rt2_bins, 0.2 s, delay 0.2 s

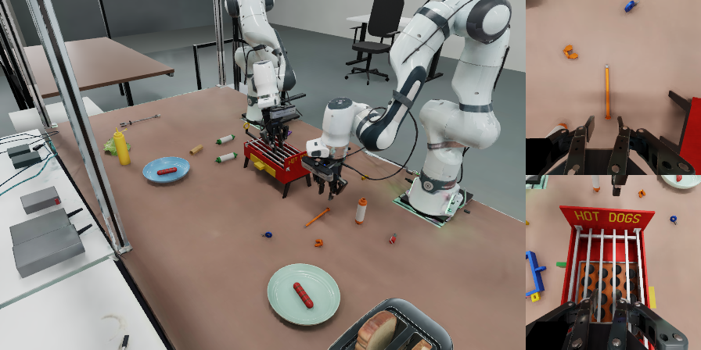R 315 4 138, 7 37 -93, 100 -6 6, 30. L 348 306 99, -4 -6 -100, 8 -100 5, 38. Camera 1126 908 806, -53 -65 -55, -78 63 0

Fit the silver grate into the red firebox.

0 129 132 134 128 125 127 255 128 128 128 128 128 128 141
